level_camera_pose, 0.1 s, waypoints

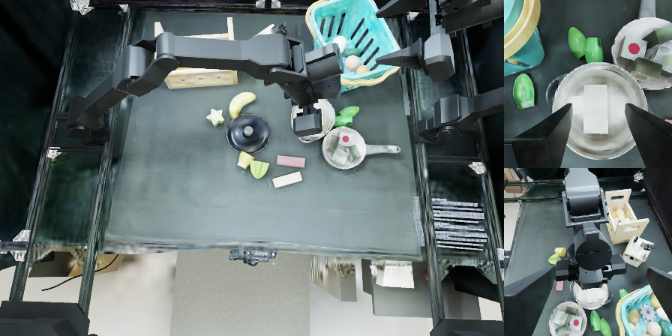R 215 401 327, -76 64 8, 12 1 99, 86. L 158 663 330, 49 87 3, 0 4 -100, 48. Camera 766, 0 97 25, 100 0 0
R554600332424564508512501599086 L540666332549587503500504400048

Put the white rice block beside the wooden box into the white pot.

L533659332551586503500504400048
